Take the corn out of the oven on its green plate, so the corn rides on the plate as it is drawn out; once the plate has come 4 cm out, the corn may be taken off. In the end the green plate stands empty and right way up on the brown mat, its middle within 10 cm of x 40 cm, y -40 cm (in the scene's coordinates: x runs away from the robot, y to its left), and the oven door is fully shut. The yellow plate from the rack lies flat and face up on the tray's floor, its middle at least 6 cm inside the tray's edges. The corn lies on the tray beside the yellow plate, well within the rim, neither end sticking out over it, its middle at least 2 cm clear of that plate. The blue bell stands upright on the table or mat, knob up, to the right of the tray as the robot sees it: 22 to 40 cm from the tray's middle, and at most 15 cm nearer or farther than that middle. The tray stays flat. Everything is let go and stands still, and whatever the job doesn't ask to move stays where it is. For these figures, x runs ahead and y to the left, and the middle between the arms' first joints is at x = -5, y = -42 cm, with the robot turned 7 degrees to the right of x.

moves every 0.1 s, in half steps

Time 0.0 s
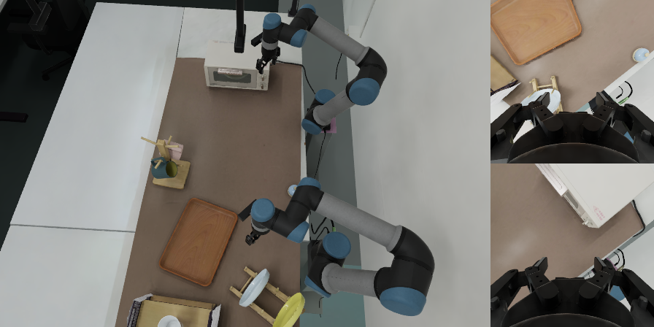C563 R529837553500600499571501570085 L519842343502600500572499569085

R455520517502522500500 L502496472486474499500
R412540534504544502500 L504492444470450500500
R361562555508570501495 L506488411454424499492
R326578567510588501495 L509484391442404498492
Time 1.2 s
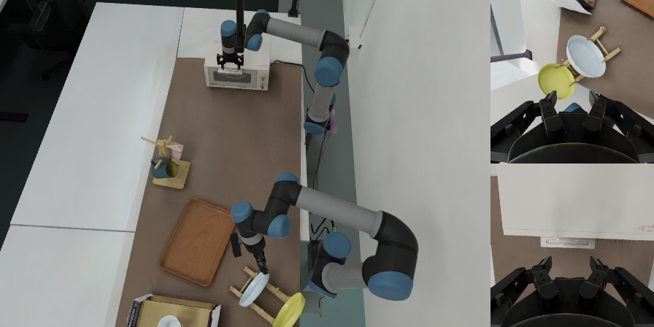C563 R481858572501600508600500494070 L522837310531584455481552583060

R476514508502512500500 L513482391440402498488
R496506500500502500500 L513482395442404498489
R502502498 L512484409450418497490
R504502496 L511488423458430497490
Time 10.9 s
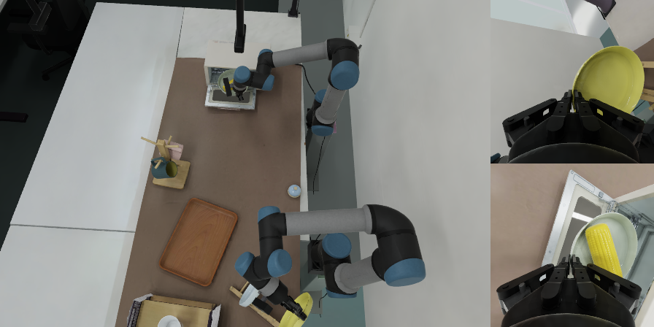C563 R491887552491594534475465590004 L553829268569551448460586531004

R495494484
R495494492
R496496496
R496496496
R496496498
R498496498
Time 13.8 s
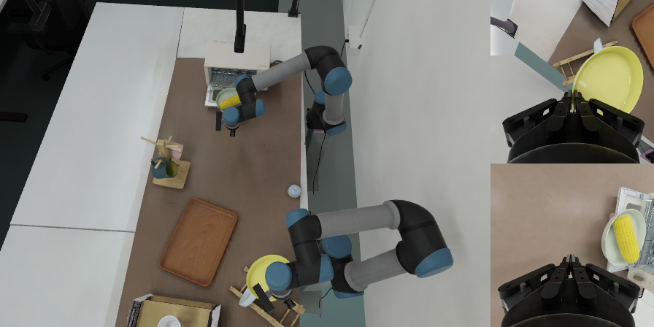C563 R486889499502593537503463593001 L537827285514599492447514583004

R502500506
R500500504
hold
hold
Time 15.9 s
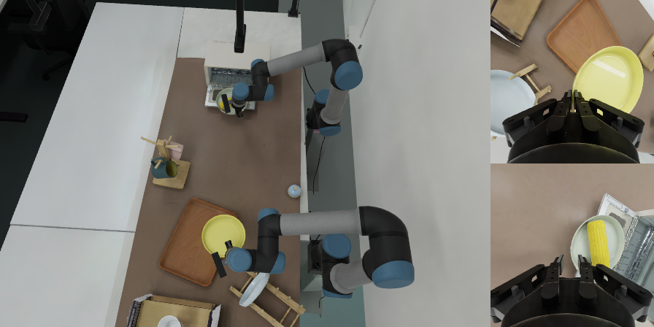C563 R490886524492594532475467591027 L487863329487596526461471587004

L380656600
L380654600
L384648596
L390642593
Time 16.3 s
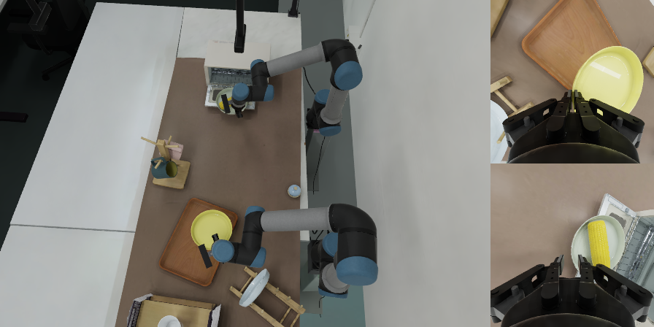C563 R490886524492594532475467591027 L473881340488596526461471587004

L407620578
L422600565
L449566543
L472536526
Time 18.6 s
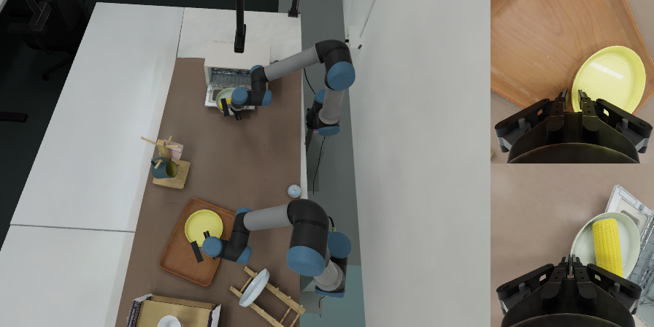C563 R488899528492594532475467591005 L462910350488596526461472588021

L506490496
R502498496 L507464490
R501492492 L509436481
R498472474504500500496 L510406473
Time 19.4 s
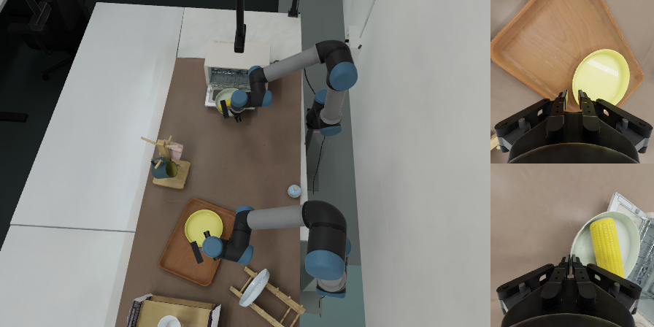C563 R488894522492594534475465591005 L464894346489596525461472588021

R495460454 L505460488
R496478474 L502480494
R497488488 L500490496
R498492494 L500494496
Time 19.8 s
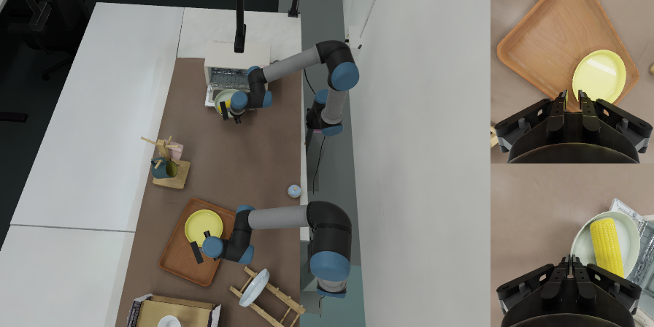C563 R488890518491594534476465590005 L465891345489596525461472588021

R498494496 L500494496
R498496496 L500494498
R498496498 L500494498
L500496498
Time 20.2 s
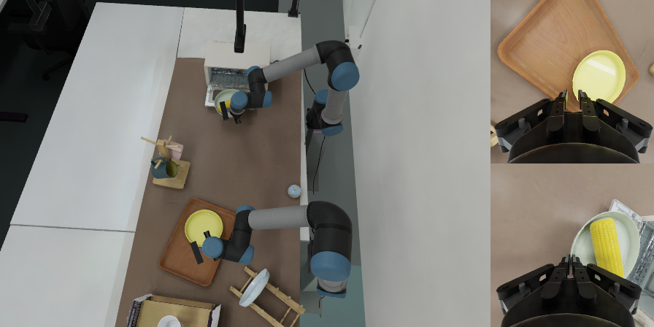C563 R488890517491594534476465590005 L465891345489596525461472588021

hold
hold
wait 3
R497500454498500498496
R492498406
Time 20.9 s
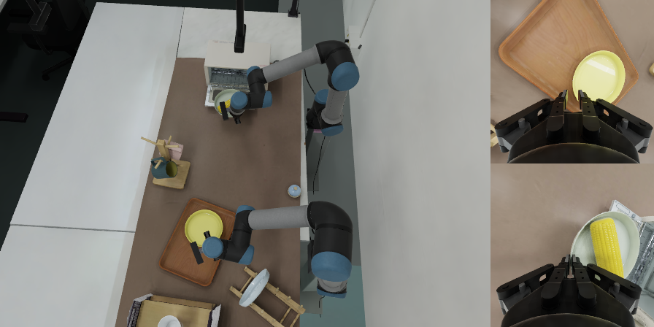C563 R487890516491594534476465590005 L465890344489596526461472588021

R489498358496504498496
R487498324496508498496
R490504308498524498496
R491510300498540498496
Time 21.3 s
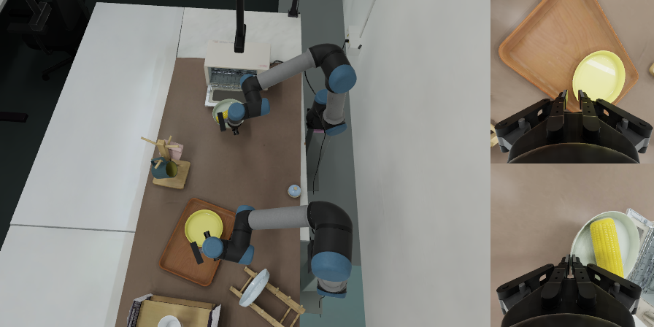C563 R486889497493594533479466592005 L465890344489596526461472588021

R495518294498568498496
R498526288500590500496
R500532284500606500496
R502536281500616500496
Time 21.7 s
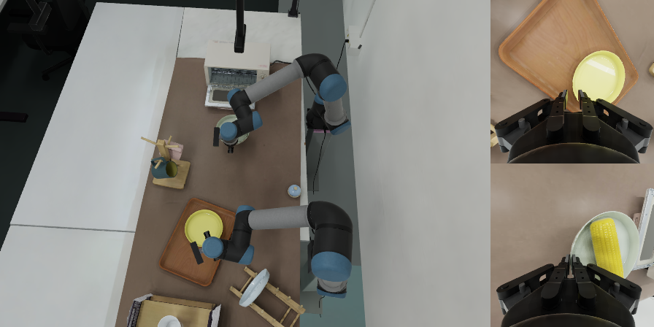C563 R485892472505594533510467594005 L465890344489596526461472588021

R502542281502616500496
R500544284502612500496
R499556292502594498496
R497566300502576498496
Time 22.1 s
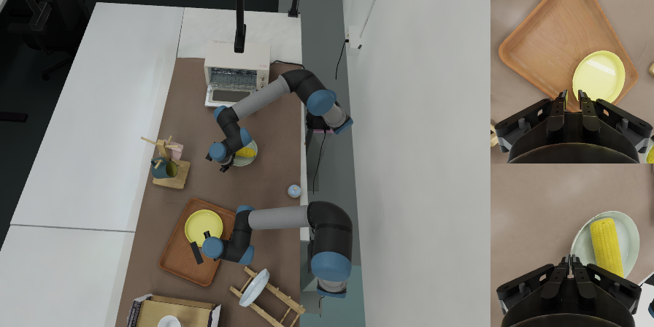C563 R484897446519594528551467580005 L465890344489596526461472588021

R497578328500546498496
R495586354500522500496
R497578398500506500496
R498566436
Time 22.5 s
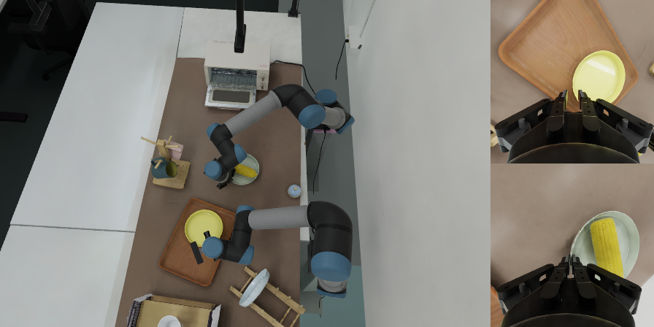C563 R483906428522594525561466572005 L465891344489596526461472588021

R500550470
R502536494
R500520502500498500517
R502510506500498500517
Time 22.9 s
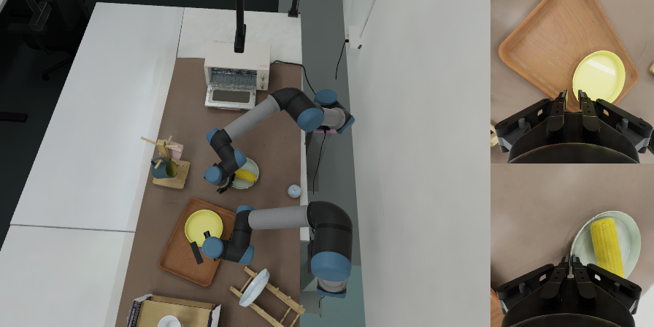C563 R483911426522594525560467572005 L465891344489596526461472588021

R502504504500500500517
R502502504500500498517
R500494502500500498512
R496484500
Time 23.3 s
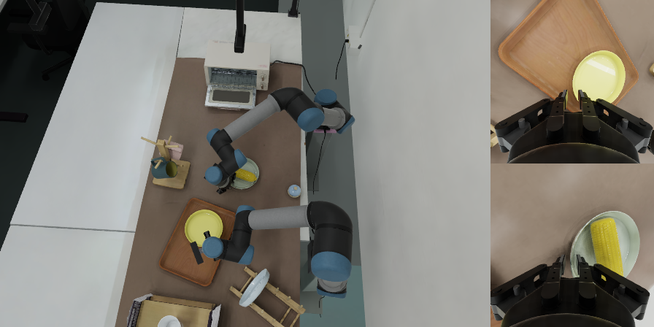C563 R484911426522594525560467573022 L465891344489596526461472588021

R490444493
R481406487502502500500
R484368507506506506500 L503500510
R492340529513510509500 L507500518498504500500
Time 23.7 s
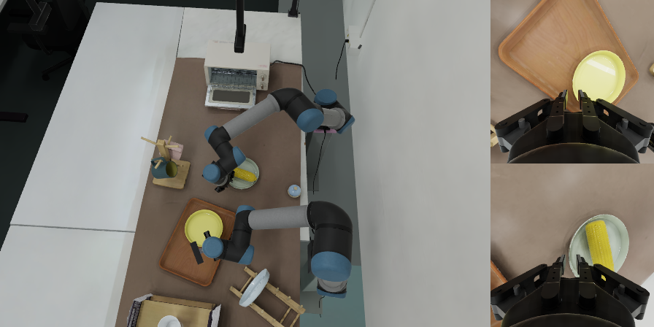C563 R482901425522594526561466572021 L465891345489596525461472588021

R526366599523520519500 L520500557494514500500
R557394663532528528500 L534500592492522501500
R571426702538534534500 L551502641488534501509
R578452721540536535500 L565502676484544501509
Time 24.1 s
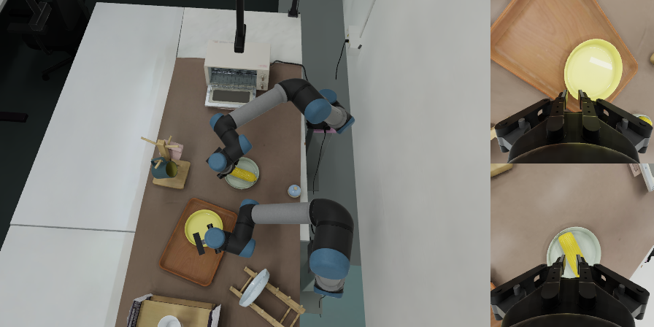C563 R486888441516592535571464561021 L468891355491597523468475592021

R571482728543538539500 L575502698482548499516
R561504729545540539500 L580502709480552499516
R549528727547542541494 L582502709480552499515
R541544726549544543494 L582502709480552499514
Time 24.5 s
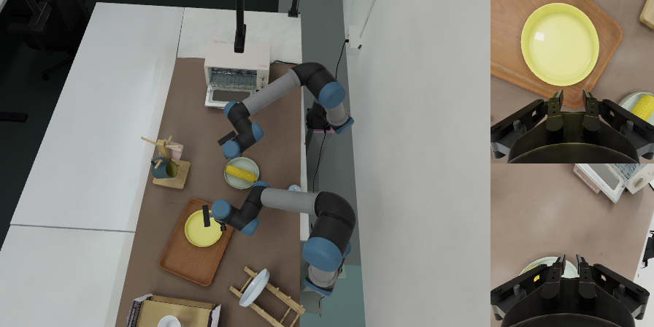C563 R494888468509586550585467542021 L477892379496598517488483598037

R536552724549544543491 L581502707480552499515
R534556722549544543490 L579502707482552501514
R534556720549542543490 L577502705482550501514
R536554720549542543493 L575504706482550501514
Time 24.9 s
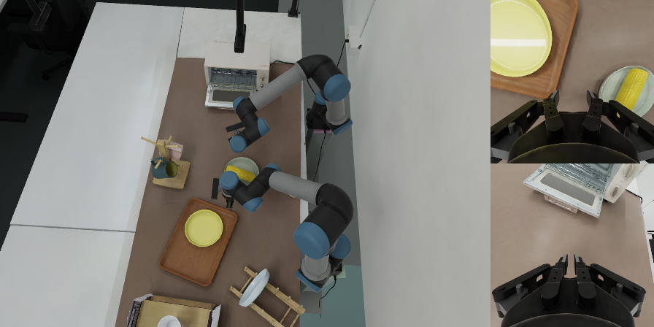C563 R497894494505575566595477520013 L487893404499600509509491599052

R536552718549542543491 L573502696482548499514
R536552718549542543493 L570502688482546499513
R535554704545540539492 L558502659486538499512
R534556690540536535493 L549502631488532501511
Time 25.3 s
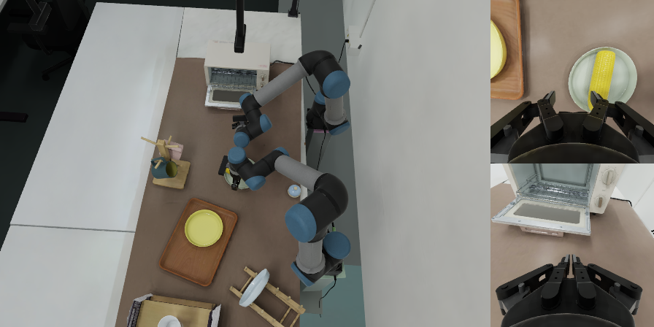C563 R501901520505561579600492500005 L495893425500600502528498596065

R525564647528526526494 L534500594492522501507
R519572607517516515500 L522500565494516500507
R512556561508506507500 L510498533498508500500
R508542528502502500500 L501498510
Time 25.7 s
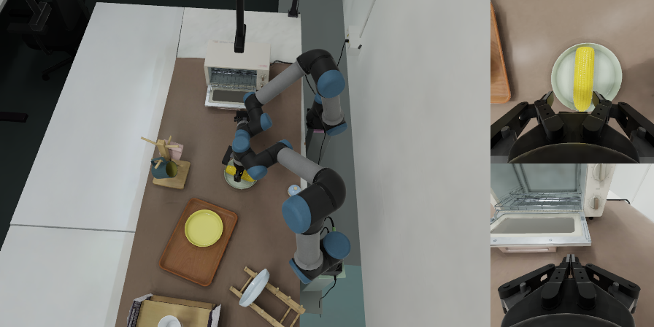C563 R503908534507555584600501491002 L499894434500600499535500594072

R505524510
R504514502 L498498496
R502508502 L498498496
R502506502 L498498498
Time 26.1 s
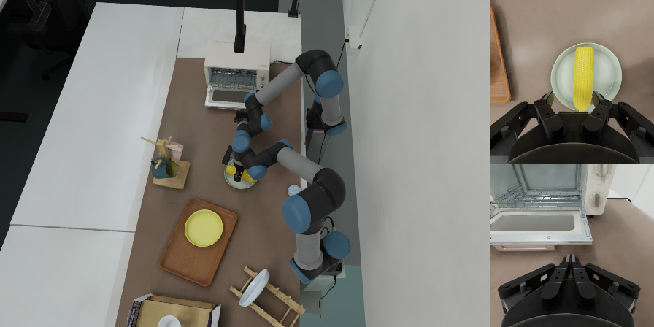C563 R503910534507555583600500491002 L499894434500600499535501594072

R502504502 L498498498
R502504502 L498496498
R502502502 L498496498
L498496498
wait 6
R501500522 L500522530
R503500542 L498544560500504500500
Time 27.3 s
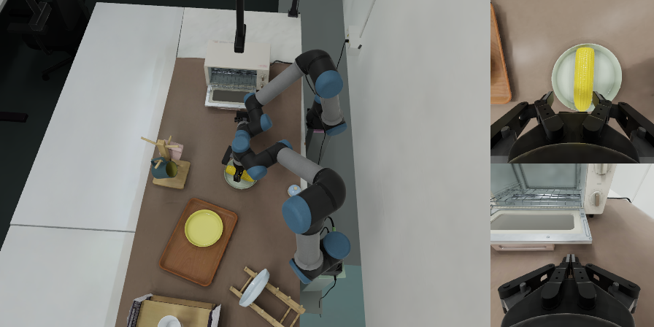C563 R504911535508555583600499491002 L498894434500600500535500594072

R503498550 L498576566
R503496552 L498602564
R503492540 L501606540
R502488530 L501602518
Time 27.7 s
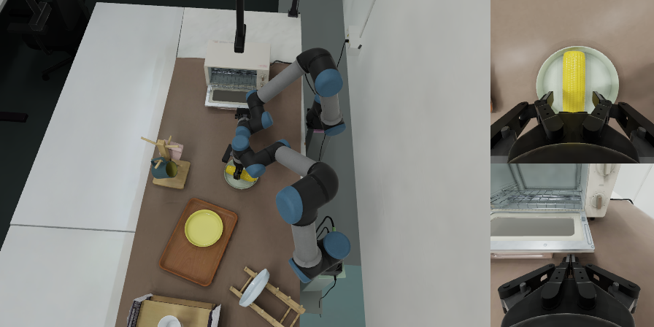C563 R504911541508555583600499491002 L498904441500600500537500593072

R501474516 L502578506
R500458504 L502556500
R500436502 L502532500500500500460
R500416502 L502514500500500500460
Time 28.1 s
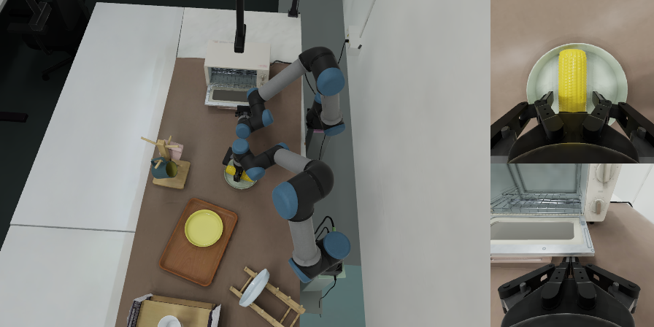C563 R505907542508555583600499491002 L498911442500600500537500593072

R499396514 L502506500500500500460
R500380526 L502504500
R501376542496500502499 L502496500498500498460
R501376554 L502490500498500498460
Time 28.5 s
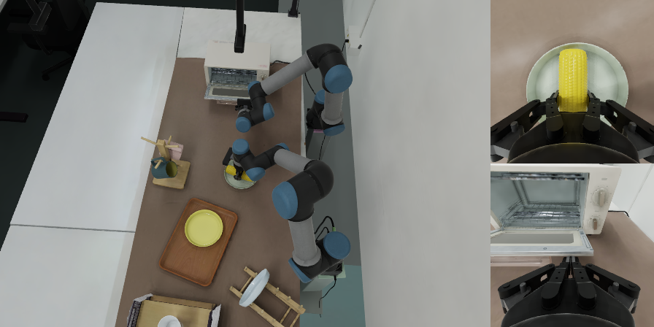C563 R505895545508555583600499491002 L498911442500600500537500593045

R502384568490500503499 L502462500498500498460
R503392578488500503499 L502434502500500500460
R506404590484500503499 L500414502
R506416600480500503499 L500402502
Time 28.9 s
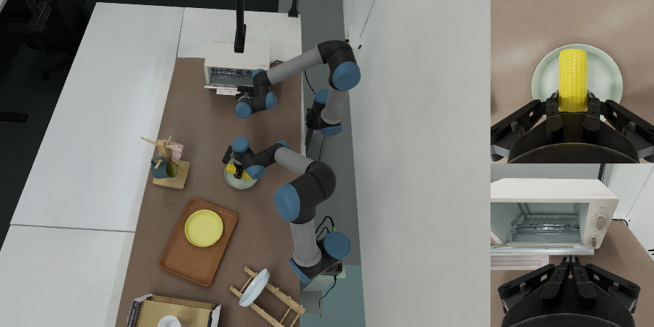C563 R505882554508559580600499491002 L498905441500600500537500593044

R509430606478500503499 L498420502
R509444612476498504499 L498442502
R509460606478498503499 L498470504
R508472600480498503499 L498490504
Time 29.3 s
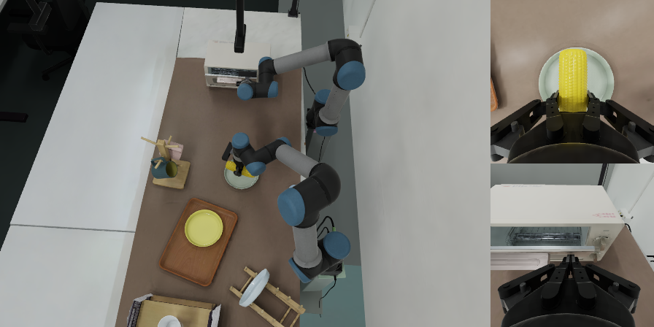C563 R506876567507566575600499491002 L498898441500600500537500593044

R507482580484500503499 L498498504
R506490564488500503499
R505494544492500503499
R504496530
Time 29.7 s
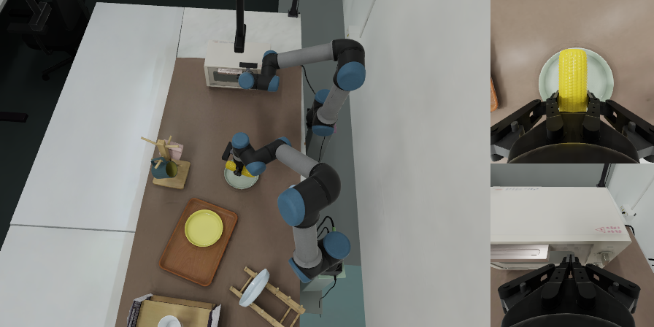C563 R507874575507570571600499491002 L498897441500600500537500593044

R503494508
R499490492
R498476464
R494462440
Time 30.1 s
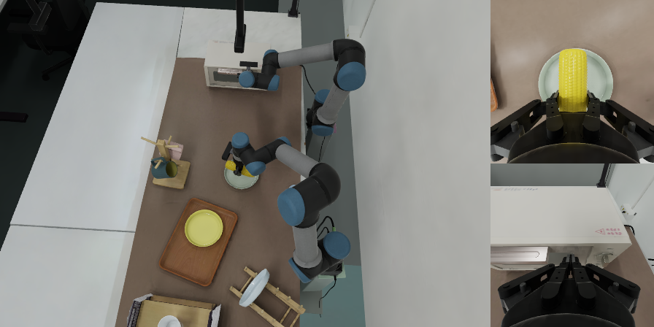C563 R507874575507571570600499491002 L498897442500600500537500593044

R493452422
R492446412
R494456434
R495470458
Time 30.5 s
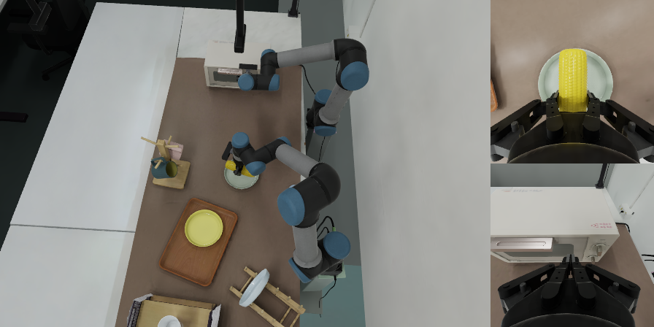C563 R506869566507571570600499491002 L498898442500600500537500593044

R497482478
R497490490
R498494494
R498496496
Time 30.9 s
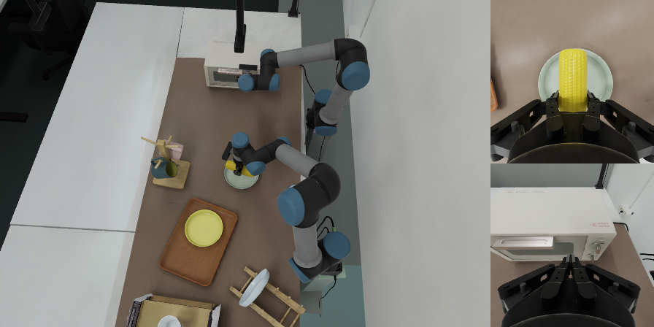C563 R506867564506571570600500491002 L498898442500600500537500593044

R498496498
hold
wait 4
R507500451 L477492453
R512498403 L452482407
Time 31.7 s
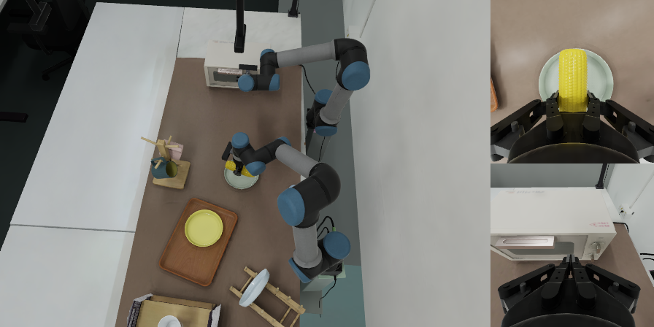C563 R506867562506571570600500492002 L497897441500600500537500593044

R520500344 L425474355
R527500304498500500499 L402466316
R542510285492496499514 L393468296
R554518280486494499500 L390474289
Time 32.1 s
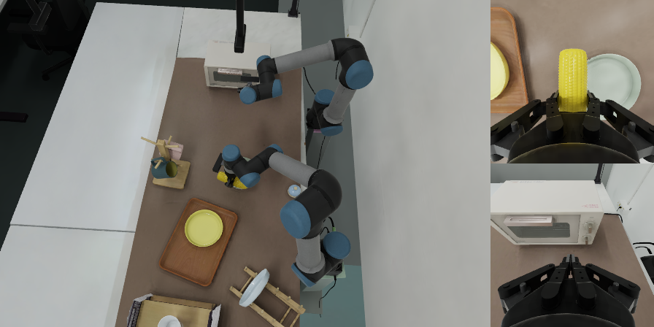C563 R509867541505572569600500492002 L486894421500600500537500593044

R570532287476492498509 L390484291
R581542294470490496509 L392492292
R589550302464488496512 L395500294
R596556307460486497505 L395504294
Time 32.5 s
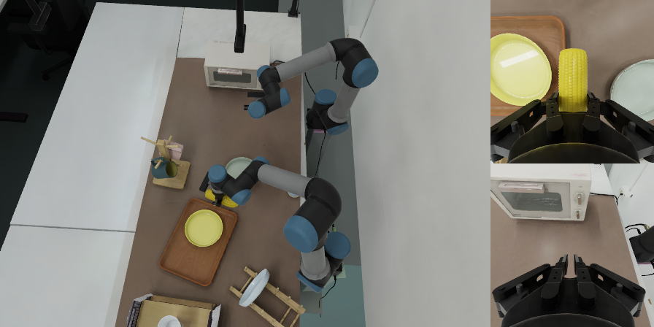C563 R518871516503580560600498497012 L473893397500600500537500593044

R596558309458486497516 L395504296
R598558309458484497519 L395504296
R598558309458484497523 L395504296
R598556309460484497519 L395506296
